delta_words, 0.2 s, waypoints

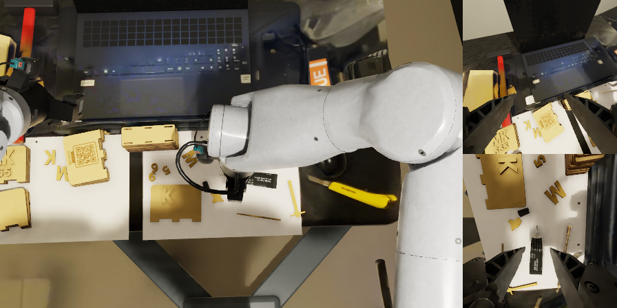R 13 1053 235, -1 100 0, 10 0 100, 40. L -291 908 337, 16 83 53, 96 -2 -27, 83. Camera 1092, 0 97 25, 100 0 0

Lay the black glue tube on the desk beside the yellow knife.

R right 1 down 16 near 1 tipaway 0 close 1
